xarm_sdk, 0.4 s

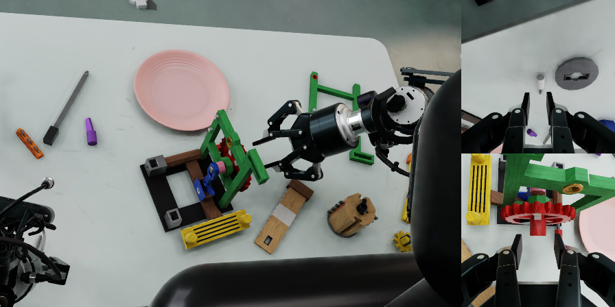R 363 -118 126, 12 55 -83, 93 24 29, 40. L 229 261 58, 37 -13 -92, 30 95 -1, 25. Camera 3 203 857, 42 -30 -85, -15 -95 27
right.set_servo_cartesian([363.4, -118.5, 125.5, 160.8, -28.7, 114.1])
right.set_gripper_position(387)
left.set_servo_cartesian([229.1, 260.8, 57.9, -179.4, 23.2, 162.8])
left.set_gripper_position(243)

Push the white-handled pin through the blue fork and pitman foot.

right.set_servo_cartesian([363.3, -118.4, 125.6, 160.8, -28.7, 114.1])
right.set_gripper_position(393)
left.set_servo_cartesian([222.6, 267.1, 56.7, -180.1, 21.9, 163.5])
left.set_gripper_position(252)
